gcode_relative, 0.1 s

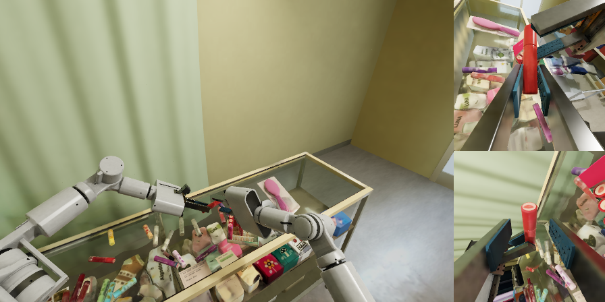R 602 20 167, 66 64 -40, -14 -42 -90, 45. L 599 70 152, 14 -87 -47, -92 -29 27, 15. Base. Camera 52 0 697, 86 -1 -50, 0 -100 1

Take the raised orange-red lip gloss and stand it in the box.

T1 G91 G1 X3.4 Y0.6 Z-2.1 A0.0 B0.0 C0.0 S24.0
T2 G91 G1 X0.0 Y0.0 Z0.0 A0.0 B0.0 C0.0 S0.0
